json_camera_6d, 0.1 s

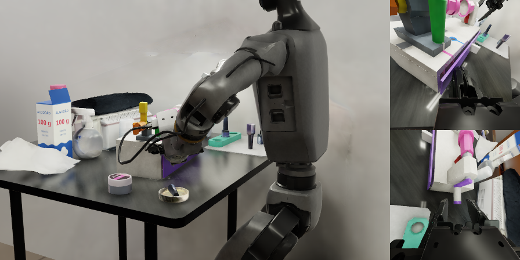R -9 -51 1357, -58 77 -26, -81 -55 19, 36. L -50 56 1103, -8 15 99, 97 -23 11, 1. Camera 340, 1 -98 -21
{"right": {"position": [-0.009, -0.051, 1.357], "rotation": [-0.005, -0.328, -0.945, -0.813, -0.549, 0.195], "gripper": 0.036}, "left": {"position": [-0.050, 0.056, 1.103], "rotation": [-0.244, -0.962, 0.125, 0.966, -0.231, 0.115], "gripper": 0.001}}

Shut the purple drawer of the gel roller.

{"right": {"position": [-0.011, -0.054, 1.357], "rotation": [0.003, -0.325, -0.946, -0.811, -0.555, 0.188], "gripper": 0.036}, "left": {"position": [-0.060, 0.055, 1.102], "rotation": [-0.239, -0.963, 0.122, 0.966, -0.223, 0.128], "gripper": 0.001}}
